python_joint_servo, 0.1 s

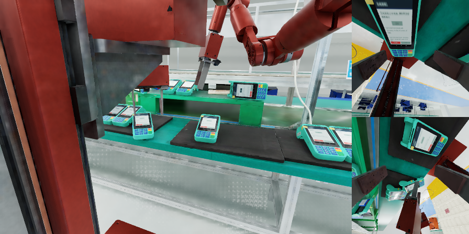R joints 164 -107 -104 -60 31 131 109, 377 -60 193, -10 23 -97, -93 -38 1, 93. L joints -117 -107 144 -107 -37 130 -116, 266 100 94, -22 -14 -97, 57 -82 -1, 93. Camera -317 -246 284, 88 36 -30, 38 -93 0
right.servo_j([2.854, -1.873, -1.815, -1.045, 0.539, 2.279, 1.908])
right.gripper.move(0.093)
left.servo_j([-2.046, -1.866, 2.517, -1.864, -0.653, 2.270, -2.026])
left.gripper.move(0.093)

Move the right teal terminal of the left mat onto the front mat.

right.servo_j([2.856, -1.875, -1.816, -1.049, 0.537, 2.275, 1.909])
right.gripper.move(0.094)
left.servo_j([-2.020, -1.859, 2.625, -1.947, -0.586, 2.307, -2.096])
left.gripper.move(0.094)
